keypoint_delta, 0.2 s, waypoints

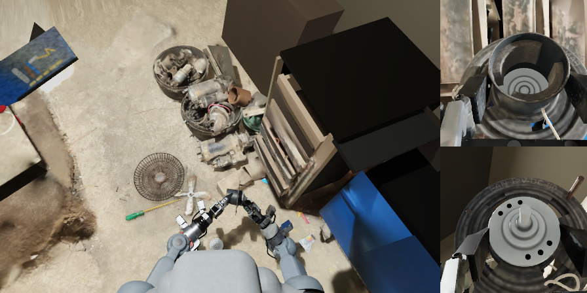R 71 1180 328, -66 -40 64, 9 80 60, 66. L 24 1179 335, 74 -1 68, 0 -100 -2, 64. Camera 1521, -2 90 44, 100 2 0

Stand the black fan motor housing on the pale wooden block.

R499501500499483488502514511 L500501499500513501500486500
